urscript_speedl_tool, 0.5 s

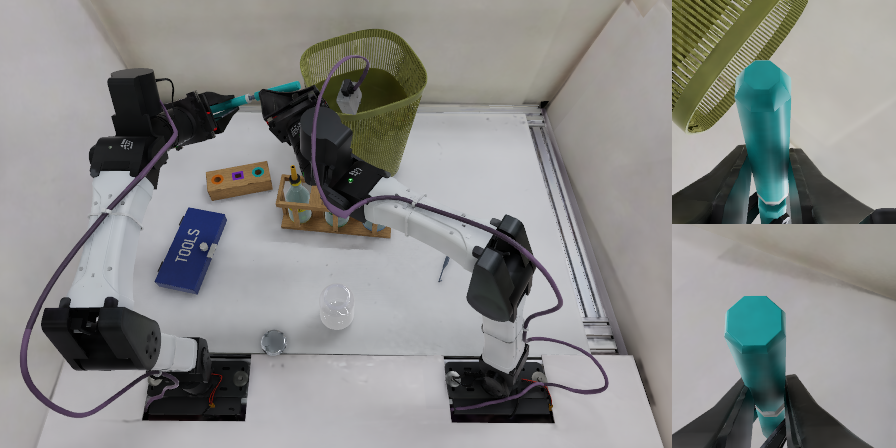R -121 545 574, -33 -8 94, 33 93 19, 15. L -202 570 577, 34 46 82, -28 -78 55, 15. Camera 940, -1 87 50, 100 1 0

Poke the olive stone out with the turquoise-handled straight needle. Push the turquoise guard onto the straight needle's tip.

speedl(in_tool([0.000, 0.000, 0.000, 0.00, 0.01, 0.00]), a=5) # right
rq_move(255) # right
speedl(in_tool([-0.002, -0.002, 0.000, 0.00, 0.00, 0.00]), a=5) # left
rq_move(255) # left
